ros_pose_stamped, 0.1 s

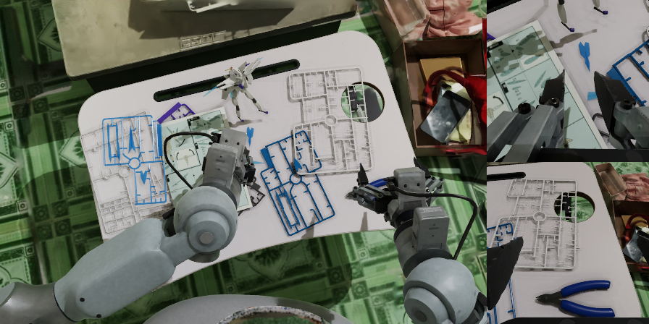R 413 -209 137, 79 12 -60, 16 -99 2, 92. L 441 58 63, 60 -10 -80, -16 -99 1, 25. Camera 124 25 1207, 25 2 -97, 7 -100 0
right_pose: {position: {x: 0.4132, y: -0.2088, z: 0.1375}, orientation: {x: -0.890, y: -0.077, z: -0.448, w: 0.030}}
right_gripper: {position: 0.0922}
left_pose: {position: {x: 0.4411, y: 0.0576, z: 0.0626}, orientation: {x: 0.945, y: -0.076, z: 0.317, w: 0.030}}
left_gripper: {position: 0.0248}

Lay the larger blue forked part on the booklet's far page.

left_pose: {position: {x: 0.4535, y: 0.0490, z: 0.0529}, orientation: {x: 0.950, y: -0.078, z: 0.300, w: 0.027}}
left_gripper: {position: 0.0240}
